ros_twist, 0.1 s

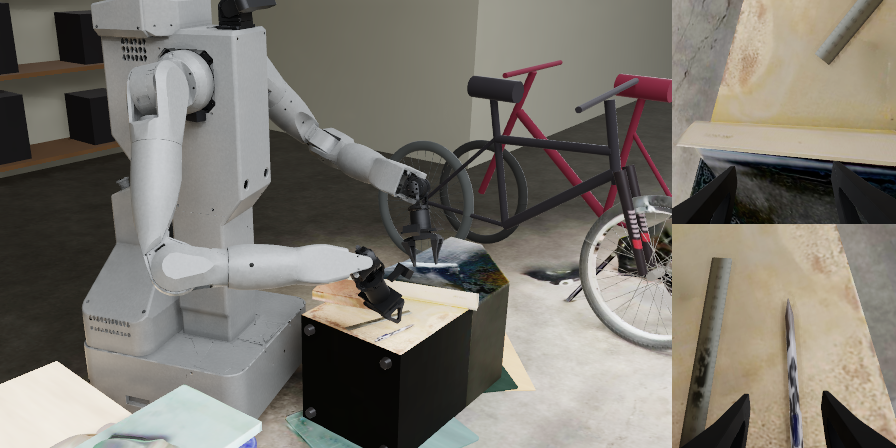R 537 -53 57, 23 49 -84, 83 -54 -9, 44. L 564 180 119, 24 -33 -91, -97 0 -25, 59. Camera 984 -1645 908, -33 88 -34, 94 35 0

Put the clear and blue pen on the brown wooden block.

right_twist: {linear: {x: 0.009, y: 0.011, z: -0.020}, angular: {x: -0.06, y: 0.05, z: 0.06}}
right_gripper: {position: 0.043}
left_twist: {linear: {x: 0.003, y: -0.005, z: -0.018}, angular: {x: 0.09, y: 0.07, z: -0.15}}
left_gripper: {position: 0.059}
